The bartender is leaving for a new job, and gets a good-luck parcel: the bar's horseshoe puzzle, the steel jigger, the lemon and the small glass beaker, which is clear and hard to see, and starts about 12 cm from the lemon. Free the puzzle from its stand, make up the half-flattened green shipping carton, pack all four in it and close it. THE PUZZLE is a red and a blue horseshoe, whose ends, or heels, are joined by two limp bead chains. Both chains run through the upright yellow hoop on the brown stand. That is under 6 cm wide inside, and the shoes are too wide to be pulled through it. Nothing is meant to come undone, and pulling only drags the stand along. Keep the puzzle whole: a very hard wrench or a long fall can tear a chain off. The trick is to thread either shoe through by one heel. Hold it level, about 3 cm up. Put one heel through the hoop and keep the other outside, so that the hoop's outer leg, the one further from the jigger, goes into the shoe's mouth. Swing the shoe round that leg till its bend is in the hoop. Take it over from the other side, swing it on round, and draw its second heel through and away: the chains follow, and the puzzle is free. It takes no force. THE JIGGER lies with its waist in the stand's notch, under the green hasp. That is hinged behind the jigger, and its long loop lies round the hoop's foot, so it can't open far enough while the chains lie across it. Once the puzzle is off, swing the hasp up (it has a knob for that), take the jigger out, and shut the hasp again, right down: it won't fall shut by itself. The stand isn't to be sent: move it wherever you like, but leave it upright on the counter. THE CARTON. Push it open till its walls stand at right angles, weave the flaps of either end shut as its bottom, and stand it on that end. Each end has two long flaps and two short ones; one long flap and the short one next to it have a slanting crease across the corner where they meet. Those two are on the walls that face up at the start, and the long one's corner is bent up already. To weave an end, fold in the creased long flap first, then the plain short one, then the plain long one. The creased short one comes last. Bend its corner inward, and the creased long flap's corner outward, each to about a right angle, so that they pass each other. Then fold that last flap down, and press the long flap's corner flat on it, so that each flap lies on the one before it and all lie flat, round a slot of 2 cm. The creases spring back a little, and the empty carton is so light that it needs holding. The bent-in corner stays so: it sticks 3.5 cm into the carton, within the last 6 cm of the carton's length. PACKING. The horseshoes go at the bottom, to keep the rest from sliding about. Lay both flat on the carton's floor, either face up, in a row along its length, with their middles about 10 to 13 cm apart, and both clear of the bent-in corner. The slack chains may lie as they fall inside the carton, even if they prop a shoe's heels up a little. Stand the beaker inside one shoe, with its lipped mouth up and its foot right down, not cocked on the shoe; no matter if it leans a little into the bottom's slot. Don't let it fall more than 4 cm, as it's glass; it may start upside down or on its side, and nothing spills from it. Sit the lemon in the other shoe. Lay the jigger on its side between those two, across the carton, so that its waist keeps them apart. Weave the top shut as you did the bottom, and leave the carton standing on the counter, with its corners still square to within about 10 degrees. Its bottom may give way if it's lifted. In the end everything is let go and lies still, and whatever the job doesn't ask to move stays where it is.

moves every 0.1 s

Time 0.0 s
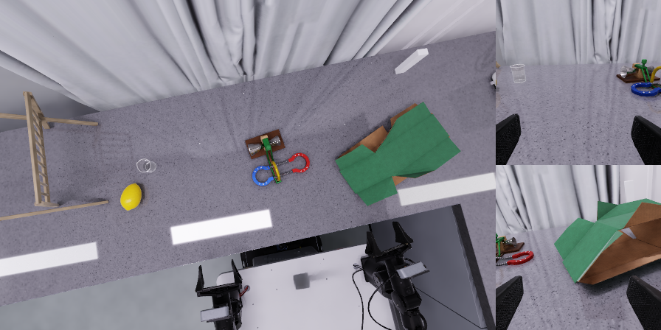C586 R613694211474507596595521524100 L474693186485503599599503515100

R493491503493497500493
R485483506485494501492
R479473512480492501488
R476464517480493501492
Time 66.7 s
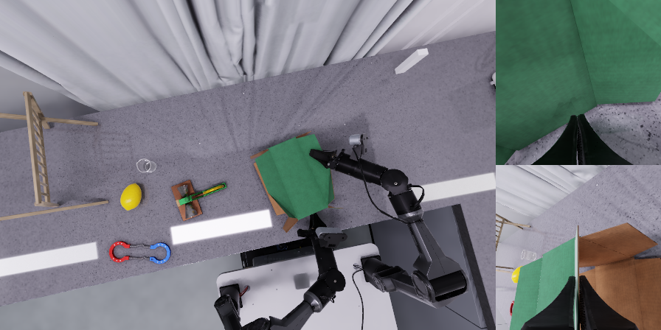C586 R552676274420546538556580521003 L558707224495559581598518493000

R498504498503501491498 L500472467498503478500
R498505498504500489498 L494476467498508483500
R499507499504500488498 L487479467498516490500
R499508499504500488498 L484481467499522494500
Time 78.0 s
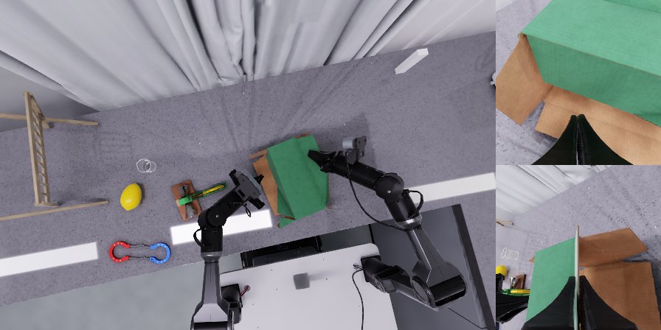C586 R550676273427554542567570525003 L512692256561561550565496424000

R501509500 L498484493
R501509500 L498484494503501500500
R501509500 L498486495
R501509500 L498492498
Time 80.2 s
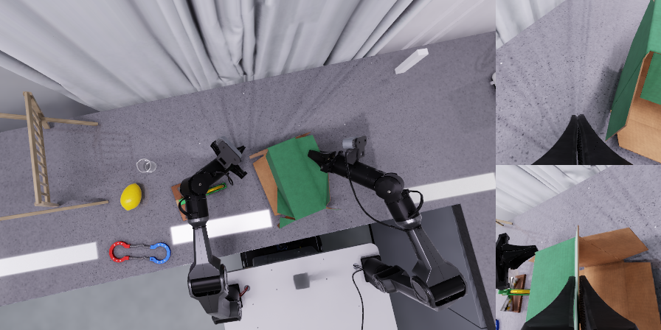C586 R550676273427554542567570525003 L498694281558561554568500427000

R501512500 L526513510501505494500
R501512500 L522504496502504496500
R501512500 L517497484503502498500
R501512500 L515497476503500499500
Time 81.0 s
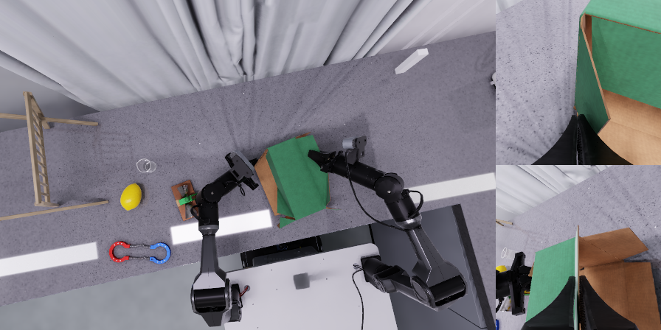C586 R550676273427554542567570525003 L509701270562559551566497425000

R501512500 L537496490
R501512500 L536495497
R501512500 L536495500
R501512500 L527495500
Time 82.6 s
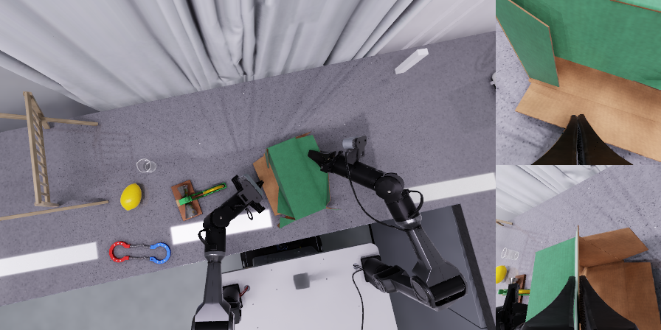C586 R550676273427554542567570525003 L512704250559565547564497423000

R501512500 L486536490497499505500
R501512500 L489540500497498505500
R501512500 L490534502497498504500
R501512500 L492526500497499502500
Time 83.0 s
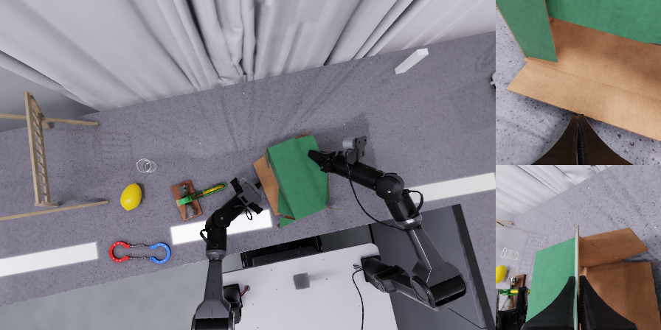C586 R550676273427554542567570525003 L510711250556568548565500424000

R501512500 L494518498497500501500
R501512500 L494513498
R501512500 L494513498497499501500
R501512500 L501511501497499500500
R501512500 L509510504
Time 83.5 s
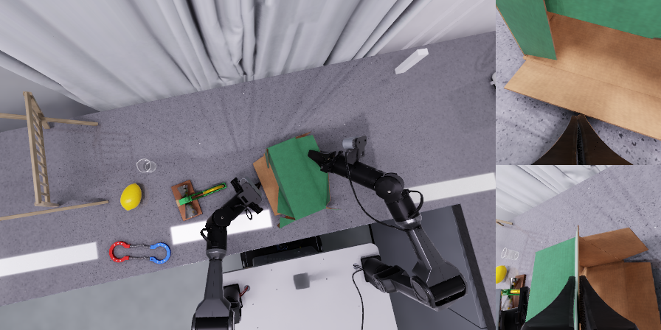C586 R550676273427554542567570525003 L510712250556568548565500424000

R501512500 L514503506498499499500
R501512500 L519496508500500498500
R500512499 L523494507500501497500
R499512498 L526493506500502497500
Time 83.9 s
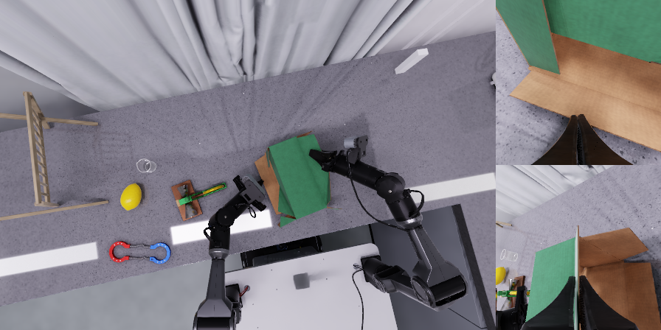C586 R551676273428554543567570525003 L513708253555566551567501425000

R498512498 L529495507501502496500
R497512497499498498498 L532498507501502495500
R496512497499498498498 L533506507500502495500
R496512497499498497498 L532513506499502496500
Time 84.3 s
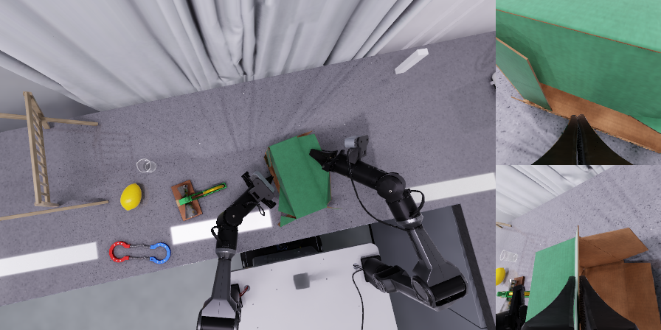C586 R551676274428554543567570525003 L522702257559559555567501426000

R497512497499498497498 L526518505498502497500
R496512497499498498498 L523520504498502498500
R496512497499498498498 L518518501497502499500
R495512496499498498498 L516518500497503500500
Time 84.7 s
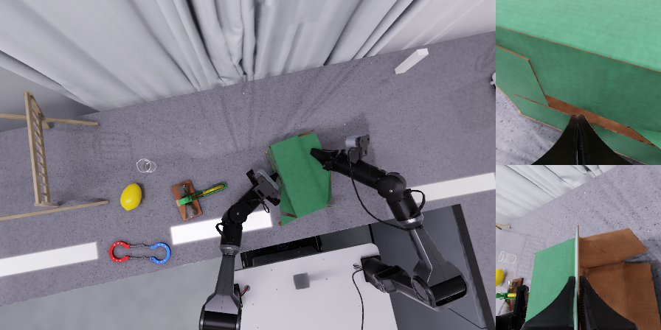C586 R552676274428554544567570525003 L525702259560557556567502426000

R494512494498497498498 L514518498496503500500
R494513494498497498498 L514518497496503500500
R493513493498497498498 L513518497496503500500
R493512493498497498498 L513518497496503500500
R493512493498497498498 L502514489496503500500
R493512493498497498498 L489509481496503500500
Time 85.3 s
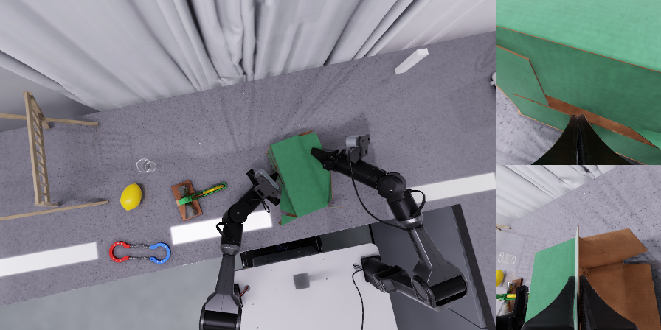C586 R552676275428554545567570525003 L525703259560557556567501426000

R493513493498497498498 L480506475495503500500
R493512493498497498498 L474500468496503501500
R493512493498497498498 L469491466499501501500
R493512493498497498498 L471489469
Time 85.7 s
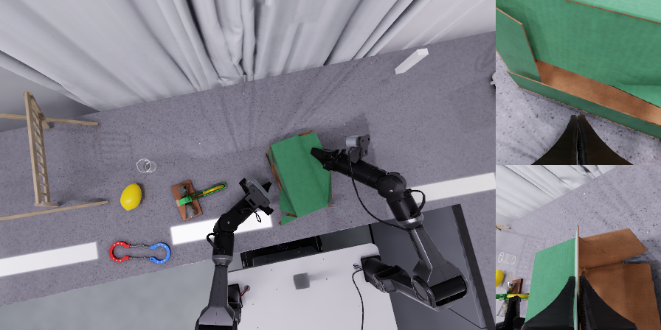C586 R552676275428554545567570525003 L518702249561558554567498426000

R493512493498497498498 L480492464501499500500
R493512493498497498498 L488496459500498500500
R493513493498497498498 L492498457500497499500
R493512493498497498498 L493498458500495499500
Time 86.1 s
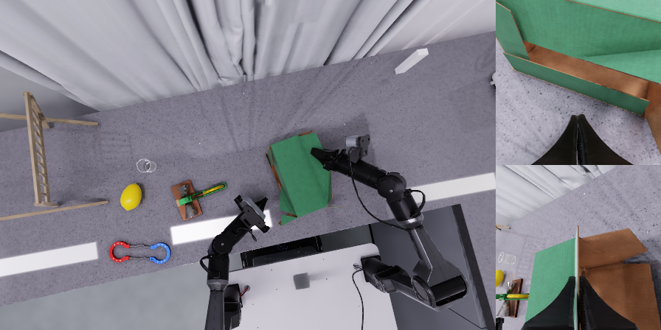C586 R552676275428554545567570525003 L515699236560557556569499427000

R493512493498497498498 L493498460500494499500
R493512493498497498498 L493500463500494499500
R493512493498497498498 L496503474499496499500
R493512493498497498498 L497505478498497498500
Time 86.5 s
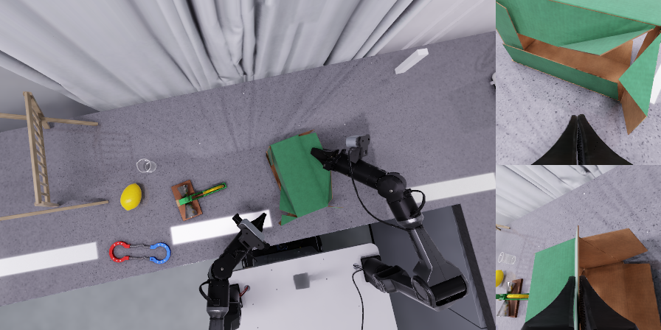C586 R552676275428554545567570525003 L514696224557555561572501431000

R493512493498497498498 L497506480497497498500
R493512493498497498498 L497507481497497499500
R493512493498497498498 L497507485497497499500
R493512493498497498498 L497508488497497500500
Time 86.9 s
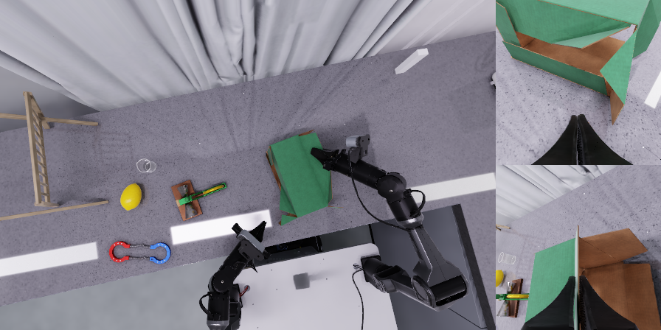C586 R552676275428554545567570525003 L514694218557553563574501433000

R493512493498497498498 L497510490496498500500
R493512493498497498498 L497510491496498500500
R493512493498497498498 L496511492496498501500
R493512493498497498498 L496512492496498501500
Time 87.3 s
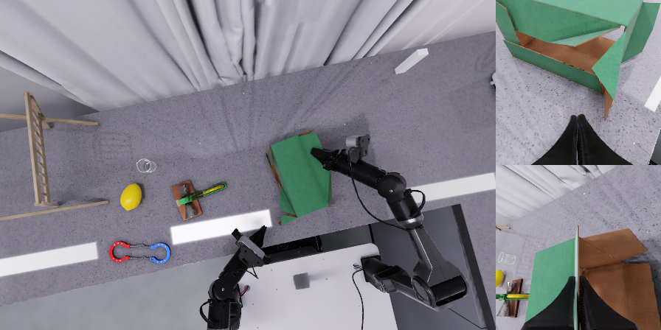C586 R552676275428554545567570525003 L514693215556552565576500434000

R493512493498497498498 L496512493496499501500
R493512493498497498498 L497513496496499501500
R493512493498497498498 L497513499496499502500
R493512493498497498498 L497513500496500502500
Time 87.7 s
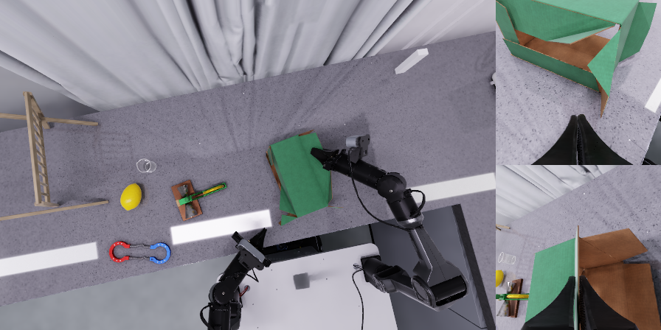C586 R552676275428554545567570525003 L514693213556552565576500435000

R493512493498497498498 L496513501496500502500
R493512493498497498498 L496513501496500502500
R493512493498497498498 L496513501496500501500
R493512493498497498498 L497512501496500501500
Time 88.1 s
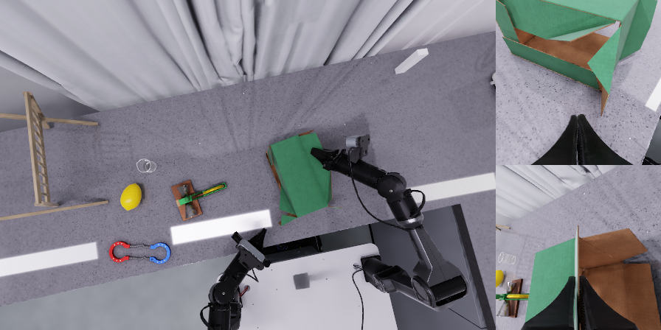C586 R552676275428554545567570525003 L514694213555553565576500435000

R493512493498497498498 L498510501496500501500
R493512493498497498498 L499507501
R493512493498497498498 L500503500
R493512493498497498498
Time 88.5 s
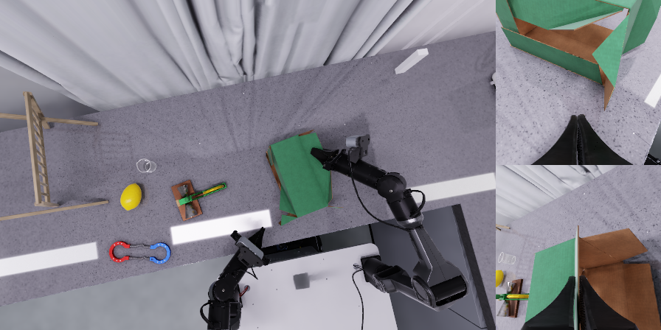C586 R552676275428554545567570525003 L513696213555555563576499435000

R493512493498497498498
R493512493498497498498
R493512493498497498498
R493512493498497498498
R493512493498497498498 L512504493498497502500
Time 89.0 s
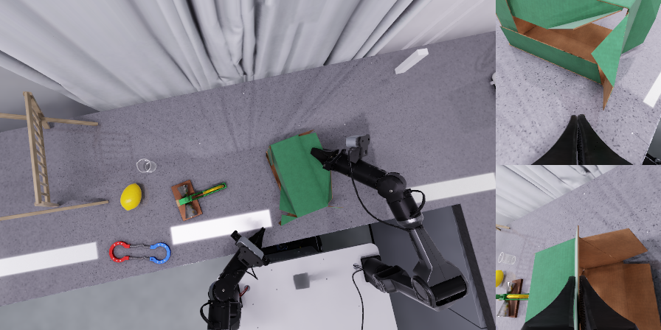C586 R552676275428554545567570525003 L514697212555556562576498435000

R493512493498497498498 L524509485494494504500
R493512493498497498498 L524509485494493505500
R493512493498497498498 L520507488495492505500
R493512493498497498498 L513502494499493504500
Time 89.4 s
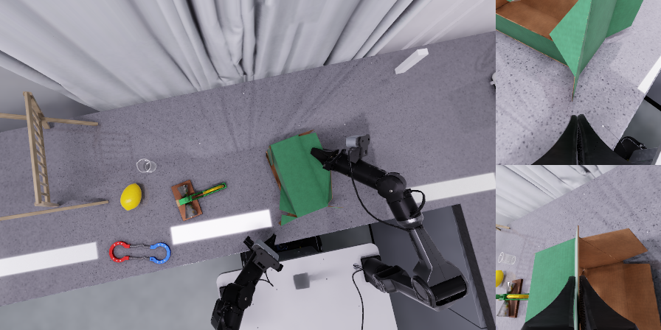C586 R552676275428554545567570525003 L523702205550566556578494438000

R493512493498497498498 L514499497500493503500
R493512493498497498498 L513494502504494503500
R493512493498497498498 L517491504505494502500
R493512493498497498498 L527492512503493503500
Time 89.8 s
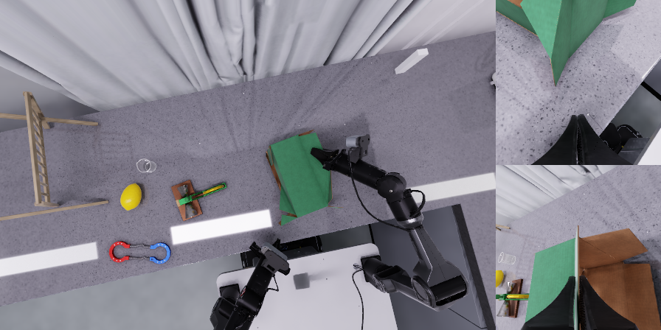C586 R552676275428554545567570525003 L527705201541574553582495443000

R493512493498497498498 L537493518501493504500
R493512493498497498498 L530491518503496502500
R493512493498497498498 L524491527502497502500
R493512493498497498498 L521491536501497503500
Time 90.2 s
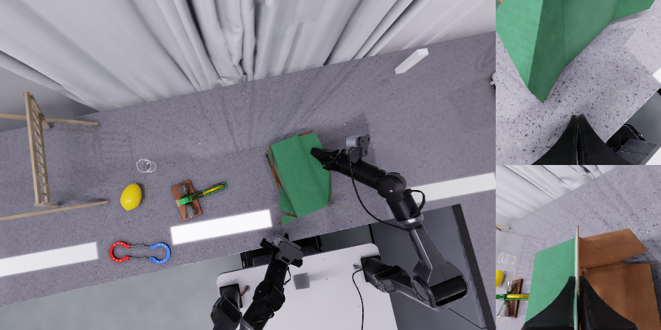C586 R552676275428554545567570525003 L534707207531580552588497452000

R493512493498497498498 L517490531
R493512493498497498498 L511489521505501500500
R493512493498497498498 L506488512506503498500
R493512493498497498498 L498486516507504498500
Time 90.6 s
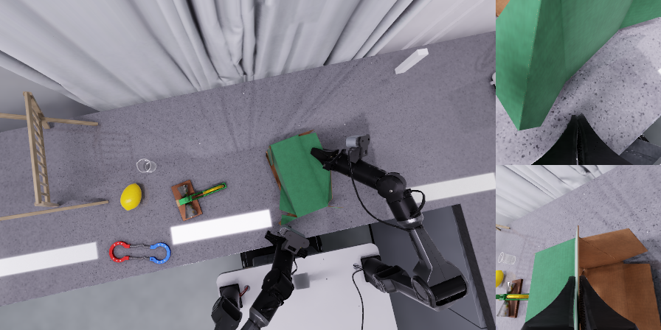C586 R552676275428554545567570525003 L536708211527583549589498455000

R493512493498497498498 L490485522508504498500
R493512493498497498498 L487485529509507498500
R493512493498497498498 L487485533510509498500
R493512493498497498498 L490484536512511497500
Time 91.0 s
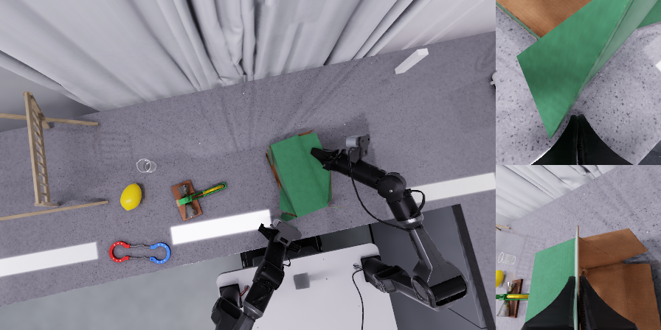C586 R552676275428554545567570525003 L531709216529584545587496451000

R493512493498497498498 L492482538514510495500
R493512493498497498498 L498482541517510494500
R493512493498497498498 L503481544519509494500
R493512493498497498498 L510480543520508493500
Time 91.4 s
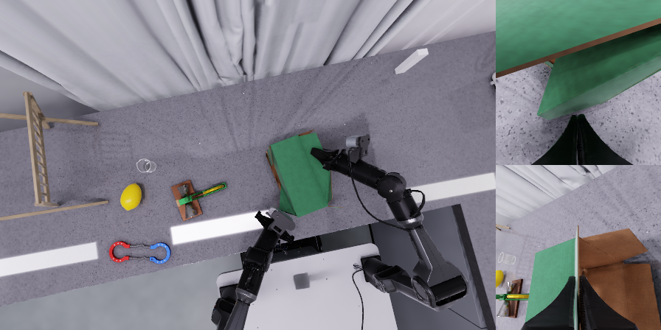C586 R552676275428554545567570525003 L530710225541580544580492440000

R493512493498497498498 L515480540520508493500
R493512493498497498498 L518479533519506494500
R493512493498497498498 L521479527518505494500
R493512493498497498498 L513478521516501496500
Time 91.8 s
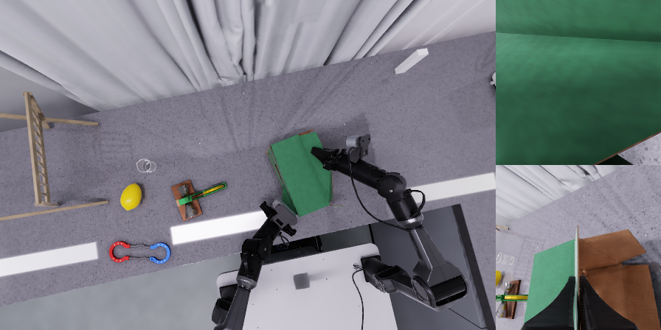C586 R553676275429553546568568527003 L536711231551572547573493432000

R492513491496497499498 L508478517513499498500
R491513489494497499498 L504478514511498499500
R490513488494497500498 L503478512510497499500
R490513488494497500499 L489475506509497499500
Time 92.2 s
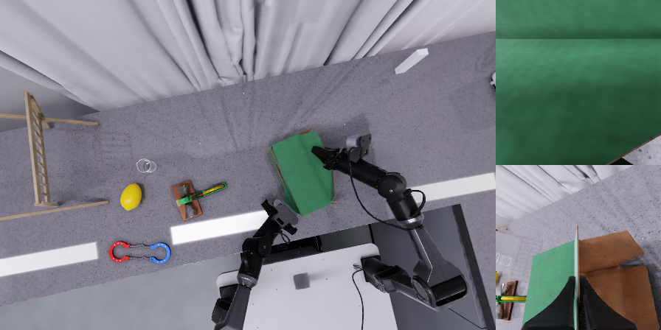C586 R553675276430553547569567528002 L537711232552571548572493431000

R490513488494497500499 L476472501509497499500
R490513488494497500499 L464470496509497499500
R491513489494497500499 L470474495508499500500
R492513490494497499498 L469467494507499500500
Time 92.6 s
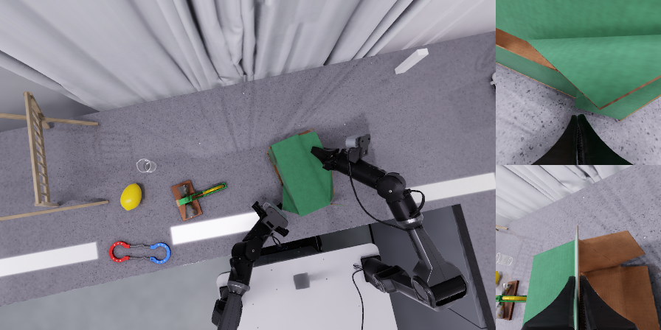C586 R553675276429553547569567527002 L528706232552568551573495432000

R492513490494497499499 L465458493506500500500
R492513490494497500499 L465442496507500500500
R493513490494497500499 L468430501507500500500
R493513490494497499499 L480444502507499501500
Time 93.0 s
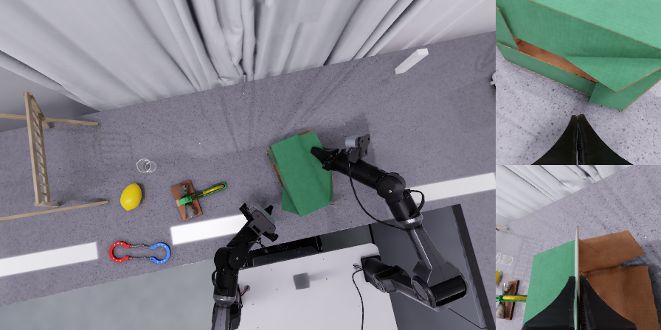C586 R552675275429553546569567527002 L519692231554567552572495431000

R493513490494497499499 L489465500506498501500
R493513490494497499499 L495482500505498501500
R493513490494497500499 L497486501505498500500
R493513490494497500499 L497484502506498500500
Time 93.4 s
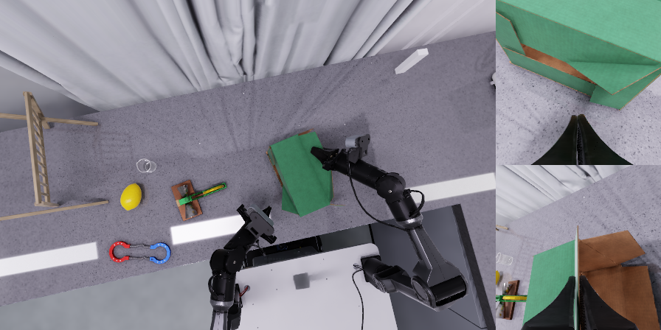C586 R552675275429553546569567527002 L518689231554567551572495431000

R493513490494497499498 L497484503506498500500
R493513490494497499499 L497486503506498500500
R493513490494497499499 L497490503504498500500
R493513490494497500499 L498495503503498500500
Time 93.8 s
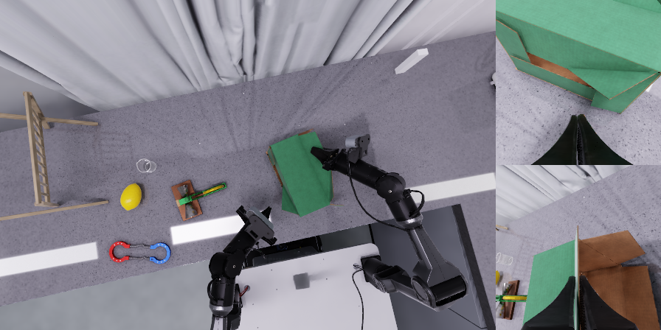C586 R552675275429553546569567527002 L517686231553565554573498431000

R493513490494497500498 L498498503
R493513490494497499498 L499499502
R493513490494497499499
R493513490494497499498
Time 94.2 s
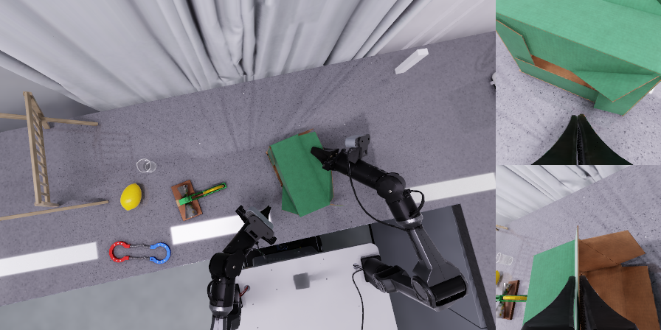C586 R552675275429553546569567527002 L517685232553565555573499432000

R493513490494497500498
R493513490494497500498 L512487506
R493513490494497499498 L523472513500501500500
R493513490494497499498 L534481515
R493513490494497499498 L540501513498502500500
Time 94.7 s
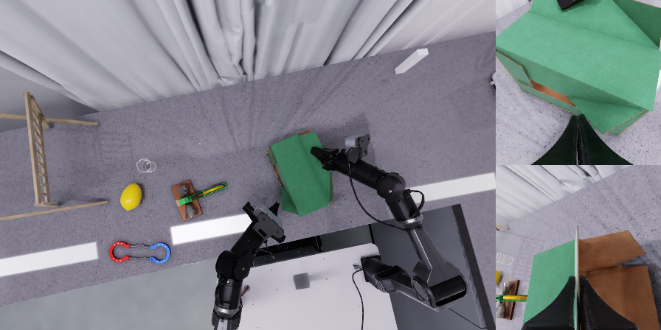C586 R552675275429553546569568527002 L524678235553563557573500432000

R493513490494497500499 L528513508497502500500
R493513490494497500498 L517519503
R493513490494497499498 L509522499
R493513490494497499498 L509528495
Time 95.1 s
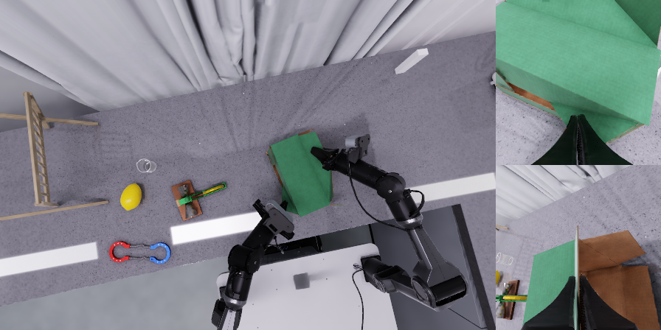C586 R552675275429553546569568527002 L530684235554565554572498431000

R493513490494497499498 L509530492
R493513490494497500498 L509529491
R493513490494497500498 L509527491
R493513490494497499498 L514521494
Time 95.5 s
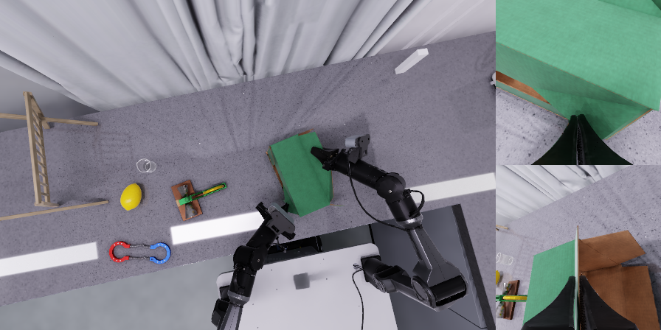C586 R552675275429553546569568527002 L532693233554564555573497432000

R493513491494497499498 L519514498
R493513491494497499498 L516509498
R493513490494497500498 L513508497
R493513490494497500498 L509507496
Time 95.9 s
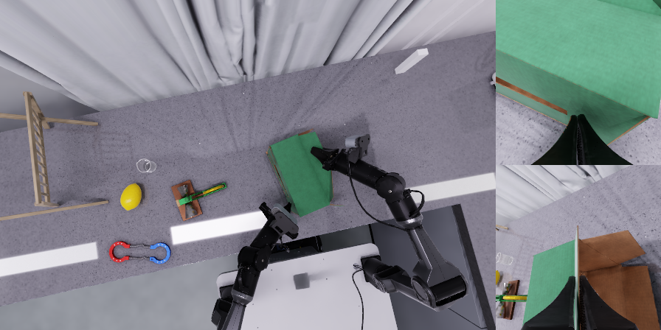C586 R552675275429553546569568527002 L535694233553563557574500432000

R493513490494497499498 L508507496498502501500
R493513490494497499498 L496501490498502501500
R493513491494497499498 L484495484498502501500
R493513490494497499498 L476491480498503502500
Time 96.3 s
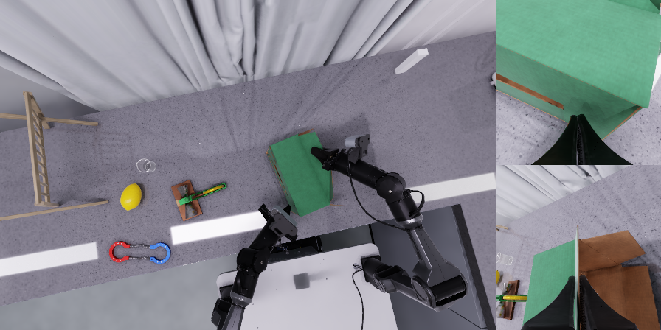C586 R552675275429553546569568527002 L533694231554564555573497432000

R493513490494497500498 L478490484
R493513490494497500498 L478491487
R493513491494497499498 L480494488
R493513491494497499498 L481495488
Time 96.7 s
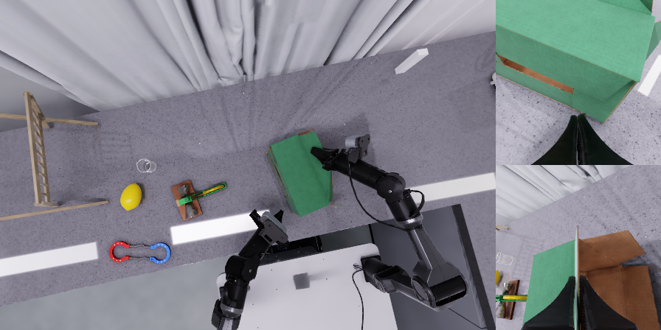C586 R552675275429553546569568527002 L527689227554563555573497432000

R493513491494497499498 L483496490
R493513490494497500498 L486498491
R493513490494497500498 L488500492
R493513490494497499498 L489500493
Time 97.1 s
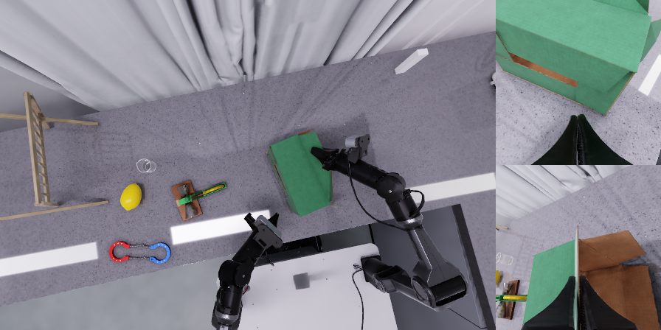C586 R552675275429553546569568527002 L523687226554563555573498432000

R493513491494497499498 L489501493
R493513491494497499498 L490501493
R493513491494497500498 L491501493
R493513490494497500498 L493502495
